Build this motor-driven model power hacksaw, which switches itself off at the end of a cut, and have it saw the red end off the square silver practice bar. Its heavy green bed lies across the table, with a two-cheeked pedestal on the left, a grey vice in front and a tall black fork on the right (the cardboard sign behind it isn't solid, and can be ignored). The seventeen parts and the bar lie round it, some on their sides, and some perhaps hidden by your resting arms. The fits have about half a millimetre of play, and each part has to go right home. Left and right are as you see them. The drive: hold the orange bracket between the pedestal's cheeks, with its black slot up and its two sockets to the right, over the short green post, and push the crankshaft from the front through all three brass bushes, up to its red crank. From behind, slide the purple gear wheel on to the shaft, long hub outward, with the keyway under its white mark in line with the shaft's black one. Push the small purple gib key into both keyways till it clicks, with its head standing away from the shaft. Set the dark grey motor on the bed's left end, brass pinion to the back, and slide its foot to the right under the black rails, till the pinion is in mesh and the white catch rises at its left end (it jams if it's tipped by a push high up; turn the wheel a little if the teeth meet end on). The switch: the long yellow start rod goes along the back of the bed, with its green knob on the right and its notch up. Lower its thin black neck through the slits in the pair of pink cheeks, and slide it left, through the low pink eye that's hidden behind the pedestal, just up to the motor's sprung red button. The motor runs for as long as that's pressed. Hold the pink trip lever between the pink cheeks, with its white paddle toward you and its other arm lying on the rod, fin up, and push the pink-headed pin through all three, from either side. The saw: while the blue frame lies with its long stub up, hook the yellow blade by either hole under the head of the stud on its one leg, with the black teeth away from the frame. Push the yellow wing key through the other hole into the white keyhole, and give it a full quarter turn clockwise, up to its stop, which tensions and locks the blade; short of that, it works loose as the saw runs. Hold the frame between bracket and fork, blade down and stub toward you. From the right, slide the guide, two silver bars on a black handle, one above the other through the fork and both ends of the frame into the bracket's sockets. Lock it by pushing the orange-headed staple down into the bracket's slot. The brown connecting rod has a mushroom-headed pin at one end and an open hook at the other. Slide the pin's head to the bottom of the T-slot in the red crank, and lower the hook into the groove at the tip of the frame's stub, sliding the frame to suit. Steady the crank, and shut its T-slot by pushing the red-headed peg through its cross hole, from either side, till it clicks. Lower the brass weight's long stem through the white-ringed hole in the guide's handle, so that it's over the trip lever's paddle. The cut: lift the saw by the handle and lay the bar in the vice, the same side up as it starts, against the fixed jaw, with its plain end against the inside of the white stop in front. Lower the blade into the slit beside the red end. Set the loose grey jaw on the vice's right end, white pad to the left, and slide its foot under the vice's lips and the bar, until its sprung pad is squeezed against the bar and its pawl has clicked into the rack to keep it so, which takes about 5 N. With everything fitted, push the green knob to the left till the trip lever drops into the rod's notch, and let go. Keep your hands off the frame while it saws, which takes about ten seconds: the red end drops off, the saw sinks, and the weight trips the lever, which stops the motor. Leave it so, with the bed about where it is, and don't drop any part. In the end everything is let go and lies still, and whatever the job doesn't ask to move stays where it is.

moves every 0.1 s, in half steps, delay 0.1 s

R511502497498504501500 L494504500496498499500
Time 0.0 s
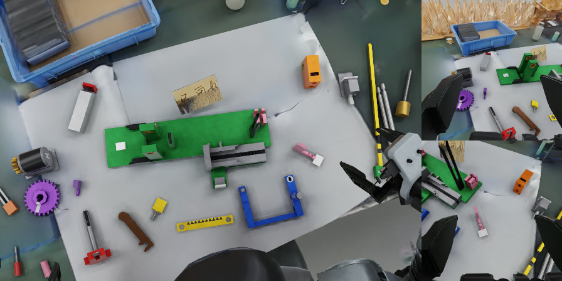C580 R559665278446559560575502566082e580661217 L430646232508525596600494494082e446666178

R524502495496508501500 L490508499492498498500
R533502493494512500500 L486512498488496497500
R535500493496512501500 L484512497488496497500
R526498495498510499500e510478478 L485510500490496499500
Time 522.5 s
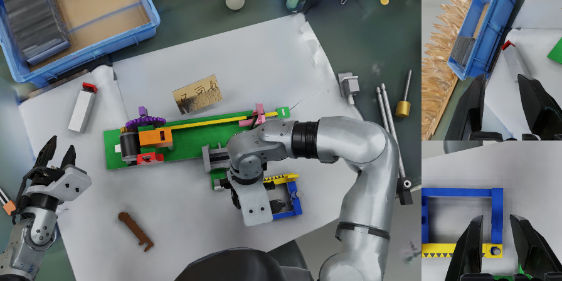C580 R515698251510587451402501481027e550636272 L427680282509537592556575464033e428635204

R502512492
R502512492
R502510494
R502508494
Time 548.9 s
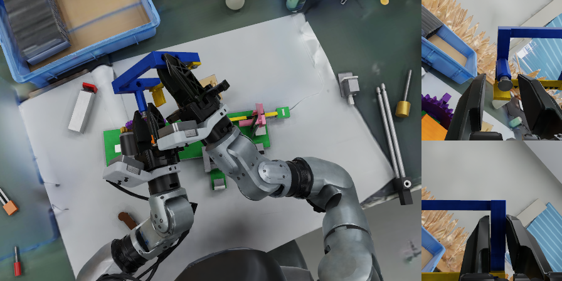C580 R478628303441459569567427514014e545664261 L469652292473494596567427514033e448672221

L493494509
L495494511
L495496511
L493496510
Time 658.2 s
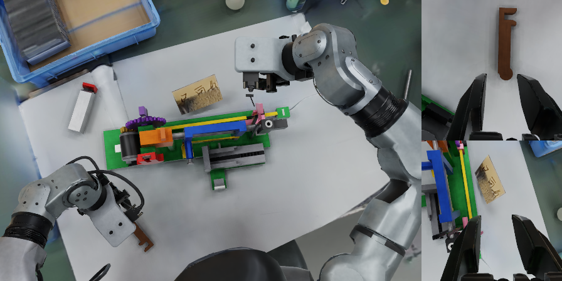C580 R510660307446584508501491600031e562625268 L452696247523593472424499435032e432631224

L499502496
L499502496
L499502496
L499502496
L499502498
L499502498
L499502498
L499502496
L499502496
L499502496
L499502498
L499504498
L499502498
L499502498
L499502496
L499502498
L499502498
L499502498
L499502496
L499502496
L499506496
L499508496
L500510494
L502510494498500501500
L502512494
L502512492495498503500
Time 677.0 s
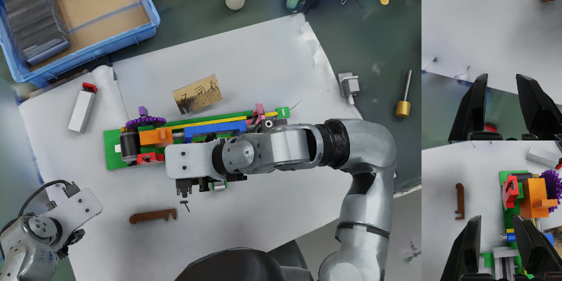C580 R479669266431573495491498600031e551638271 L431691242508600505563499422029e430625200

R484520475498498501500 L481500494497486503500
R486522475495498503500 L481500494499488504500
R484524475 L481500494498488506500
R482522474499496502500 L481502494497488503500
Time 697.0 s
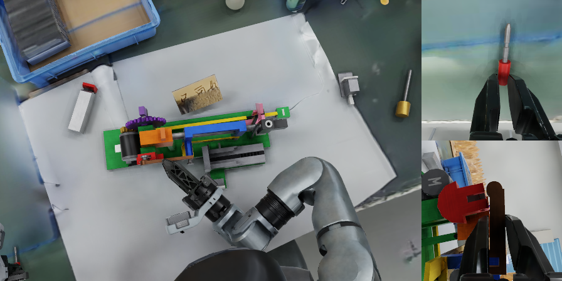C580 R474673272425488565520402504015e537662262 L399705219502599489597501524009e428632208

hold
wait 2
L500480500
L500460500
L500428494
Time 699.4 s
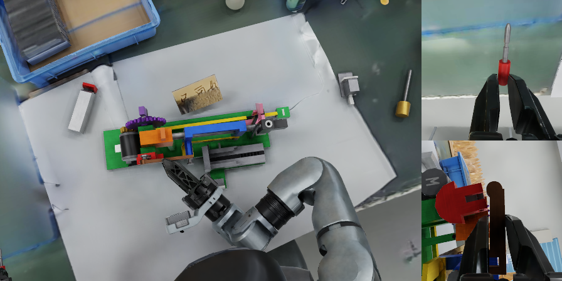C580 R474672272425487565520402504016e537662262 L399690219503599490597500524010e429626204

L559488656517592492491e500496552
L610476713522636490491e504494572
L660462717522662490491e512492582
L691448688519670493491e522488583
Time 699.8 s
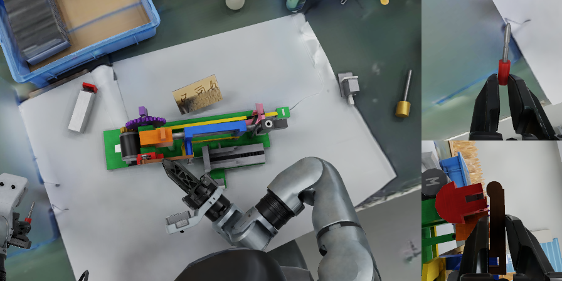C580 R474672272425487565520402504016e537662262 L412688246504600496593495465010e430626213

L698442642515664500491e528486577
L670448588511638505491e528486562
L614462545509592507491e520490539
L556476522505546504491e510494517
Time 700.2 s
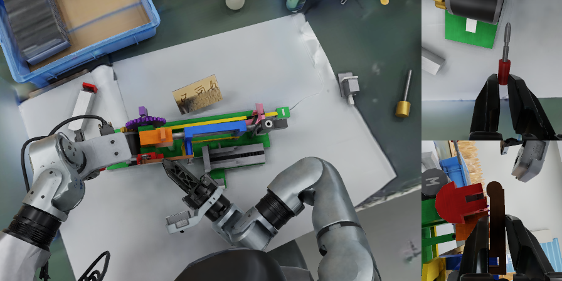C580 R474672272425487565520402504016e537662262 L444681269503600498528497404010e434624226

L522486510504516501491
L508488509504506499491
L505492506
L503492505
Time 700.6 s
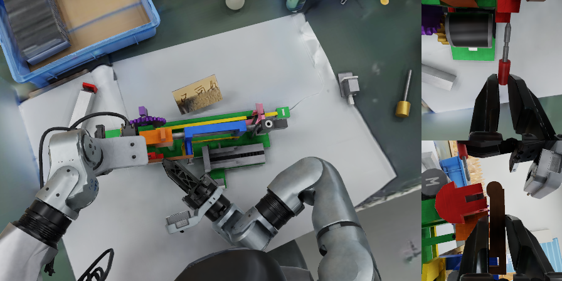C580 R474672272425487565520402504016e537662262 L448679270502600499516498401010e435624228

L505492506
L505492506
L505492506
L505492506
L505492506
L503494505
L503496503
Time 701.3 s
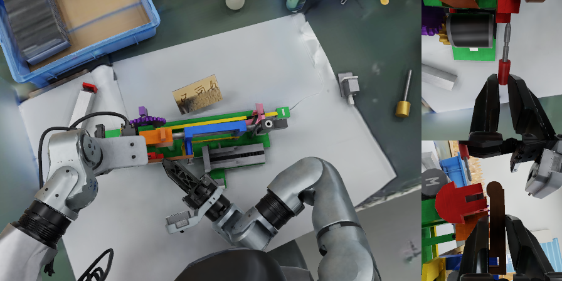C580 R474672272425487565520402504016e537662262 L448679270502600499515499401010e435624227

L501498502
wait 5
R502500499501502496490
R502500499501502490490
R502500499500502492490
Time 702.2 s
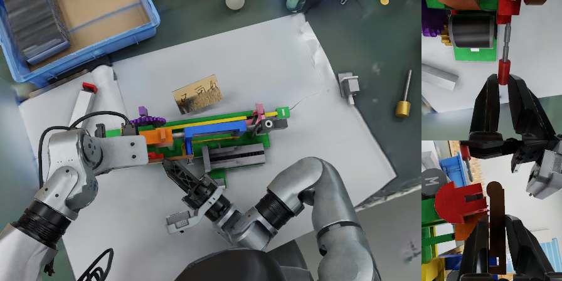C580 R474672272426487566519402503015e537662262 L448679270502600500514499401010e435624227

R502506499498502493490
R501504498
R501504498
R501506498
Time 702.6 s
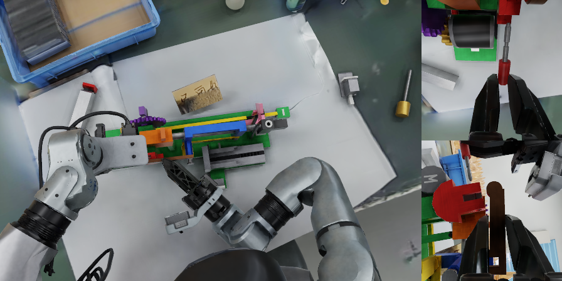C580 R474671272426488566517401502016e537662262 L448679271502600500515499401010e435624228

R502506499
R502506499
R502506499
R502508499
R502508499
R502506499
R502506499
R502504499
R501504498
R501504498
R502504501
R502504501
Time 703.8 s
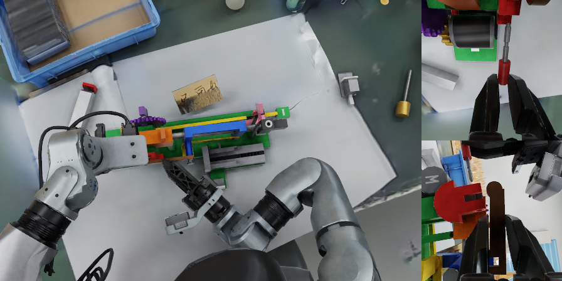C580 R474672272426489566516401502016e537662262 L448679271502600500514500401010e435624228

R502504501
R500504500
R500504500
R502504501
R502504501
R501504498
R502504501
R502504501
R502500501
R502498501
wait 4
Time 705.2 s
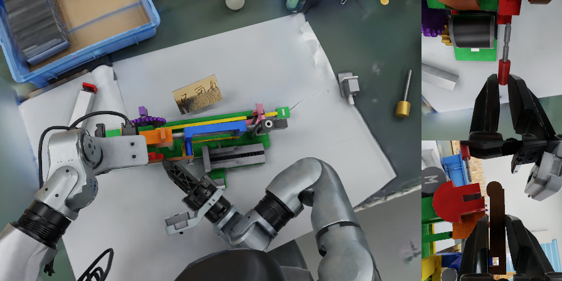C580 R474671272426490566516401503016e537662262 L448679271502600500514500401010e435624228

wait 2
R500502500
R500504500501500496490
R500506500
R500508500
R498508499
R499510498
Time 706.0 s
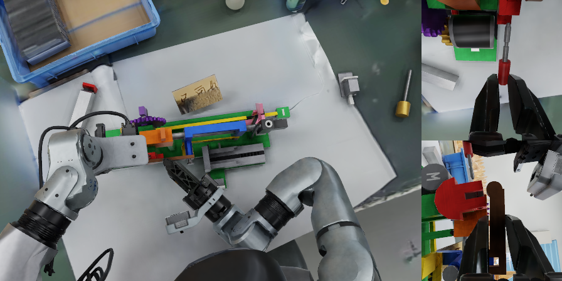C580 R474672272426491567515401502016e537662262 L448679271502600500514500401010e435624228

R499510498
R499510498
R499510498
R501512498
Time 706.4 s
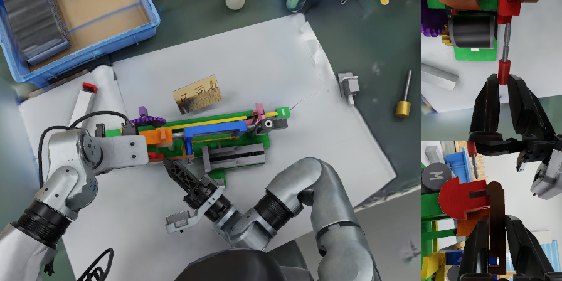C580 R474673272426491567515401502016e537662262 L448679271502600500514500401010e435624228

R501514498
R501516496
R501518496
R503520497
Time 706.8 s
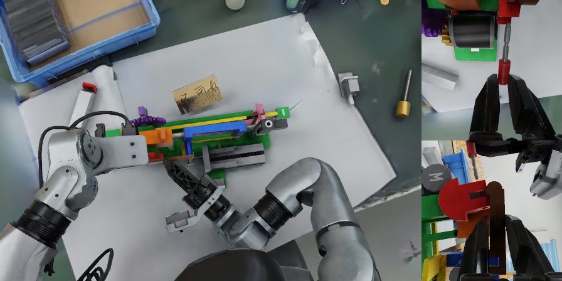C580 R474673272426489566516401501016e537662262 L448679271502600500514500401010e435624228

R503522497
R503524497
R503526497e509514490
R500500500500500500490
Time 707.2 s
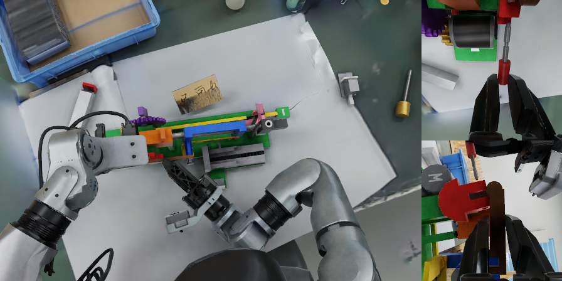C580 R474674272426486566518402500016e537662262 L448679271502600500514500401010e435624228

hold
hold
hold
R502504501
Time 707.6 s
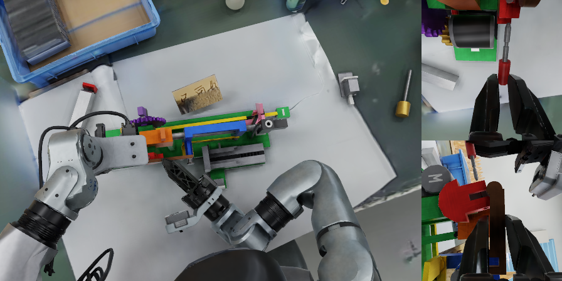C580 R473673272426487566518402500016e537663261 L448679271502600500514500401010e435624228

R502504501
R505502497499500496490
R506498493496500491490
R506500493496500493490
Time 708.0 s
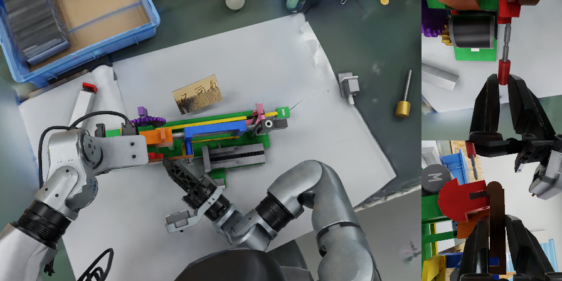C580 R474673272426488566516401500016e538663261 L448679271502600500514500401010e435624228

R503500497
hold
hold
hold
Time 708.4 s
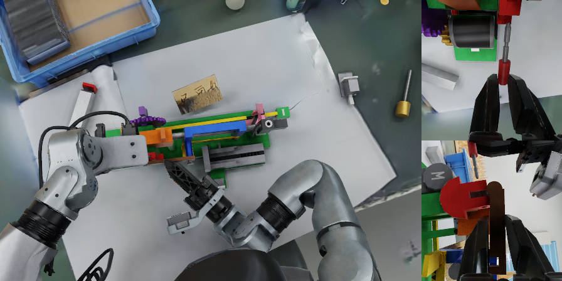C580 R474673272426491566514401502016e538663261 L448679271502600500514500401010e435624228

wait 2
R501504498
R501506498
R500508500
R498508499
R499508498
R501510498
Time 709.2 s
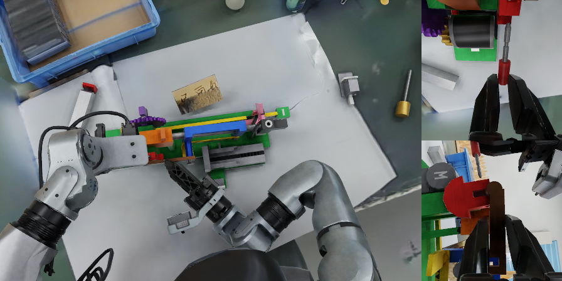C580 R474675272426491566514401502016e538663261 L448679271502600500514500401010e435624228

R501510498
R501510498
R501510498
R501508498
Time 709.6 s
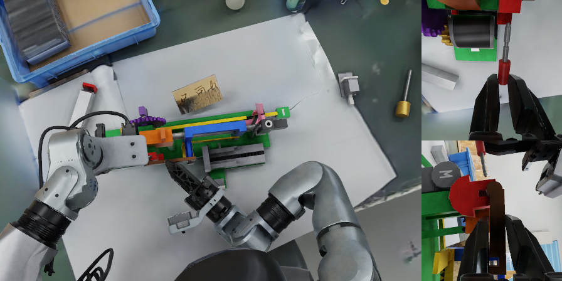C580 R475676272426491567514401503016e538664261 L448679271502600500514500401010e435624228

R500508500
R500510500
R501510498
R501508498
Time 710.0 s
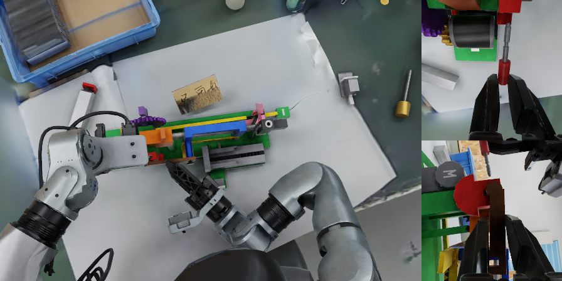C580 R475677272426491566514401503016e538664260 L448679271502600500514500401010e435624228

R501506498
hold
hold
hold
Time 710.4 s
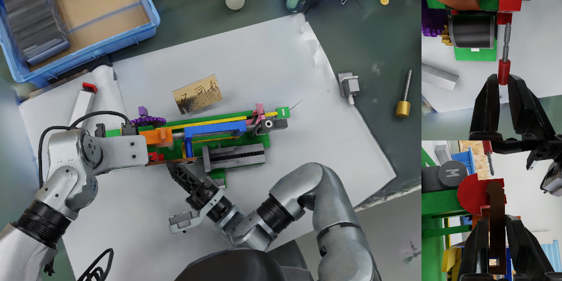C580 R475678272426491567514401502016e538664260 L448679271502600500514500401010e435624228

hold
hold
hold
hold
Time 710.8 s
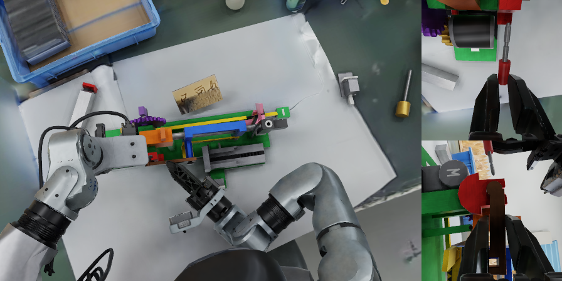C580 R475678272426491566514401502016e539664260 L448679271502600500514500401010e435624228

hold
R500502500
R502504501499498504490
R504506501
R504508501498498506490
R502510501498500508490
R502510501497500510490
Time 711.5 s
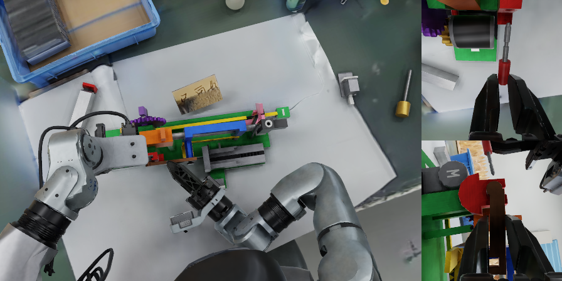C580 R475679272425488566518402502016e539664260 L448679271502600500514500401010e435624228

R502512501498500508490
R502512501497500510490
R502512501495500509490e512514487
R500514500493500509490e513514485
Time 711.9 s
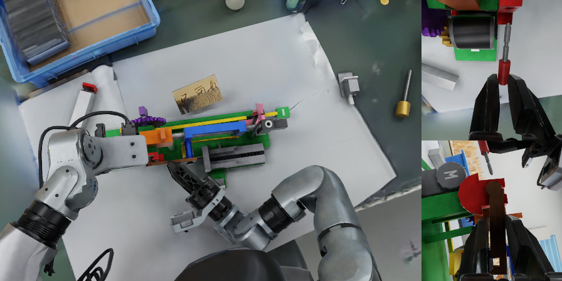C580 R475679272427482566524403501016e540666259 L448679271502600500514500401010e435624228

R500500500500500500490
R500500500500500500490
hold
hold
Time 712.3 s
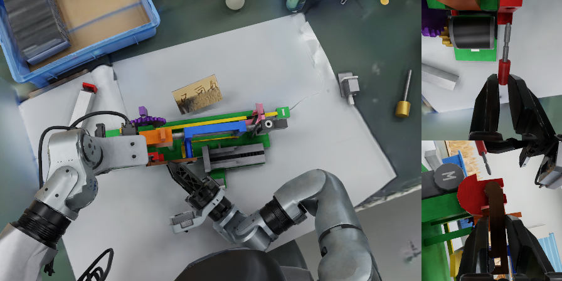C580 R475679272427480565527404501016e541667258 L448679271502600500514500401010e435624228

hold
R502502501496500491490
R502500501493500479490
R502500501495500480490
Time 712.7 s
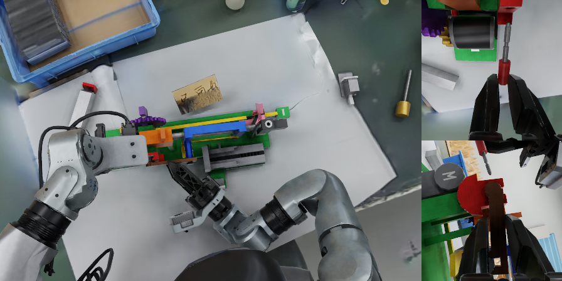C580 R475679272426483565525403502016e541667258 L448679271502600500514500401010e435624228

R502502501497500489490
hold
hold
hold
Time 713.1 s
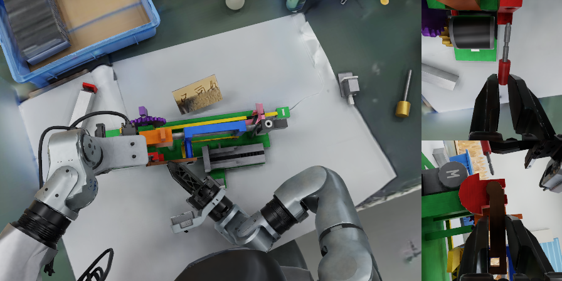C580 R475679272425488566519402503015e541666259 L448679271502600500514500401010e435624228

hold
R502504501
R502506501499500504490
R502508501498500508490
R502510501499500510490
R500512500500500508490
R500512500498500508490
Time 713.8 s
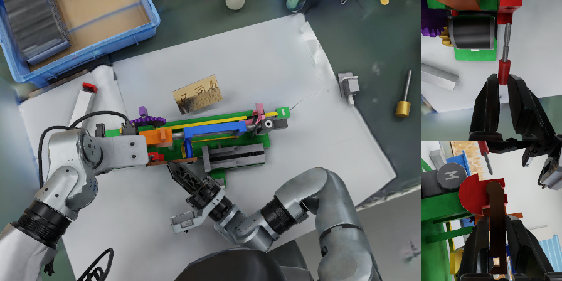C580 R475679272426484565525403503016e541666258 L448679271502600500514500401010e435624228

R501512502496500505490
R502508501498500508490
R502508501498500508490
R501506502
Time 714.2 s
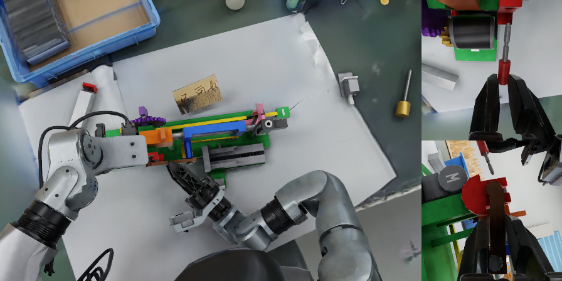C580 R475681272427480565530405505015e541667257 L448679271502600500514500401010e435624228

R502506501
R502508501
R502508501
R502508501
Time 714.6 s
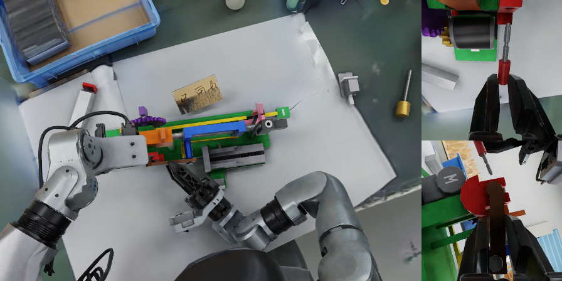C580 R475680272427479565532405505015e541668257 L448679271502600500514500401010e435623228

R502508501
R502508501
R502508501
R502508501 L502496501499500504491
R502506501 L504494499498500508491
R500506500499500496490 L504494499499500510491
R500506500 L499498498500500508491
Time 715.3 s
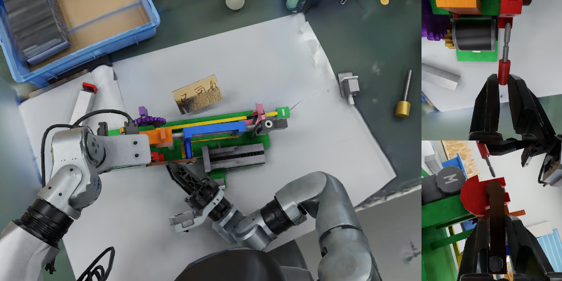C580 R475680272427478565532406505015e541668257 L450678271501600500514500401010e436623228

R500508500500500494490 L498498499500500508491
R500506500500500494490 L500496500499500510491
R500506500500500494490 L500494500499498512491
R500506500500500494490 L499496498497498510491
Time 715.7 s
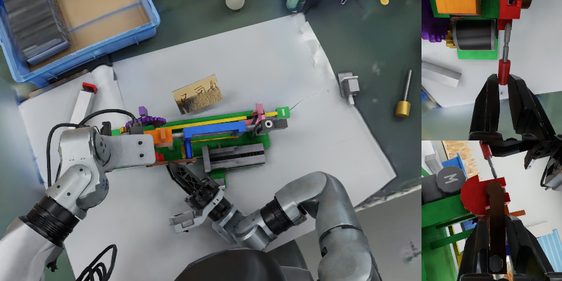C580 R475681272427479565531405504015e541668257 L450676271495600500514501401010e437622230

R500506500 L499498498497498510491
R500506500e506504495 L500496500497500510491e512482510
R500504500e507504496 L500494500499500512491e514480510
R500504500 L499500496498498508491
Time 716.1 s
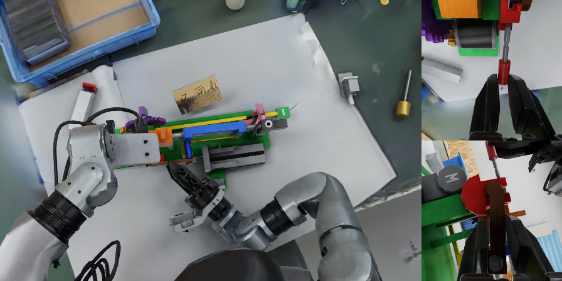C580 R475681272427479565531405504015e541668256 L451675271489599499513501401010e439620231

R500506500 L497504495
R500506500 L497502497
R500506500
R500506500
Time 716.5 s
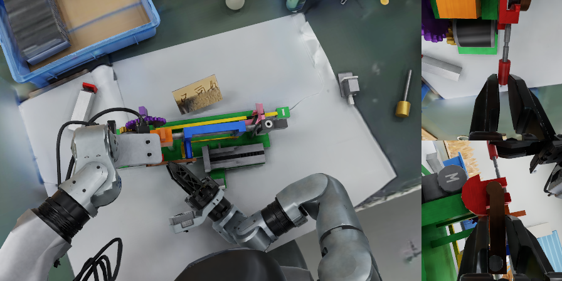C580 R475681272427479565530405504015e542668256 L451675271488599499514500401010e439619232

R500506500
R500506500
R502506501
R500506500
R500504500
R500504500 L502502501
R500504500 L504502501501500498491
R502504501 L506502502
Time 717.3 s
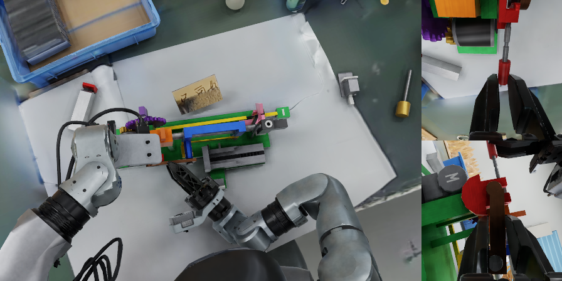C580 R475681272427480565530405504015e542668256 L451675271487599498514500401010e440619232

R502506501 L508502500
R500504500 L508502500
R500504500 L510502501
R500504500 L510502501
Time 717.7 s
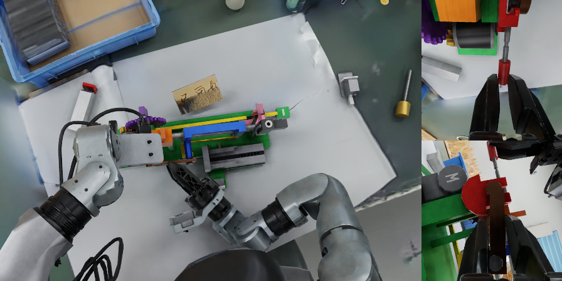C580 R475681272427480565530405504015e542668256 L451675271488599499514500401010e440619232

R500504500 L512502501
R500504500 L512502501
L512502501
L510502501
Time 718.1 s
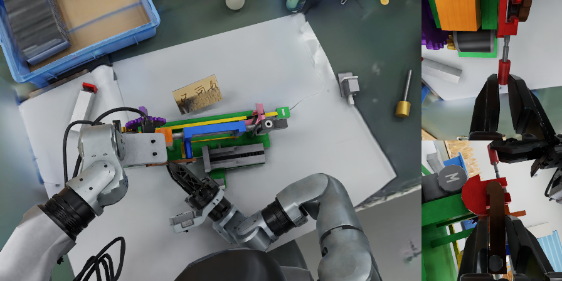C580 R475681272427480565530405504015e542668256 L453676271487599498514500401010e440619233

L512502501
L512502501
L512502501e509492505
L512502501e509492505
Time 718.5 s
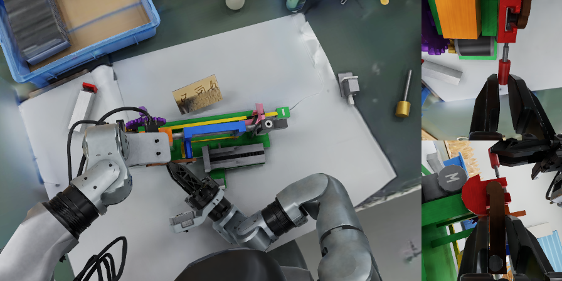C580 R475681272427480565530405504015e542668256 L454676272488599499514500401010e441619234

L510502501
L508502500
L510500501
L510500501
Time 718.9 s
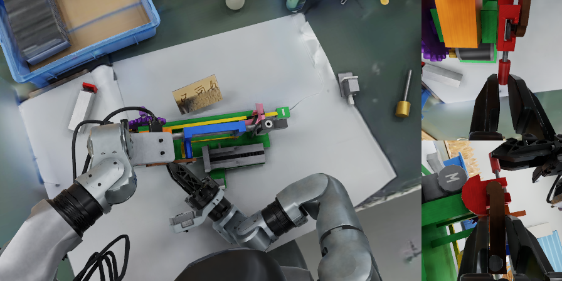C580 R475681272427480565530405504015e542668256 L456676272488599498514500401010e442618235

L512500501
L512500501
L512502501
L512502501
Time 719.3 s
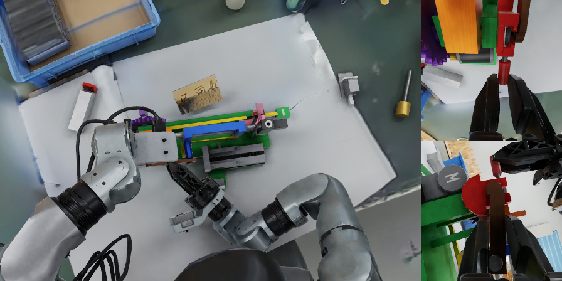C580 R475681272427480565530405504015e542668256 L457676272487599498515500401010e443618236

L512502501
L512502501
L512502501
L510500501
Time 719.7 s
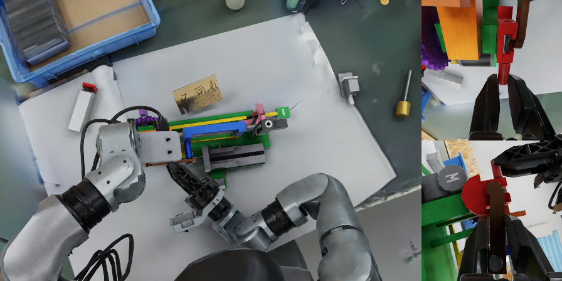C580 R475681272427480565530405504015e542668256 L459676272487599499514500401010e444618237

L506500502
L504500501
L504500501
L504500501
L504500501
L504500501
L504500501
L504500501
L504500501
R500502500498500499514 L504500501
R500502500498500499511
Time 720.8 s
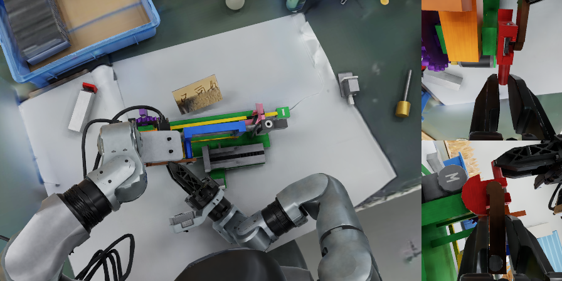C580 R475681272427480565530405504016e542668256 L459676272488599498515500401010e444618237

R500500500498500501508
R502494501
R502494501
R500494500
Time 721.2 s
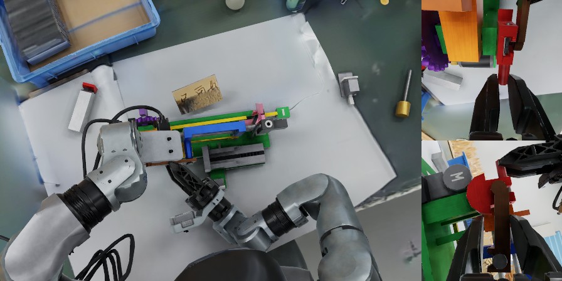C580 R475682272427482566528404506026e542668256 L459676272488599498515500401010e444618237

R499494502
R499494502
R499494502
R499492502
R500494500
R500494500
R499494502
R499494502
R499494502
R499494502
R499494502
R500494500
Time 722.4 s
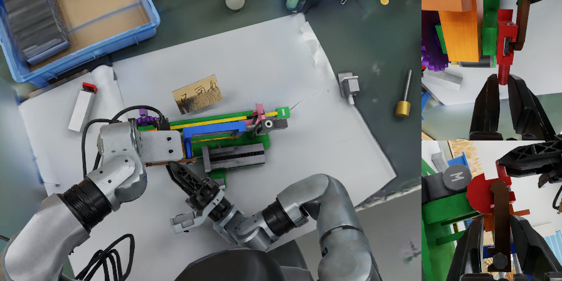C580 R475682272427482566529404506026e542668256 L459676272488599498515500401010e444618237

R500494500
R500494500
R500496500
R499494502
R500496500
R500496500
R500496500
R500496500
R500496500
R500496500 L502500501500500500514
R500496500 L500500500500500500512
R500496500 L498500499500498500508
R500496500 L492502498
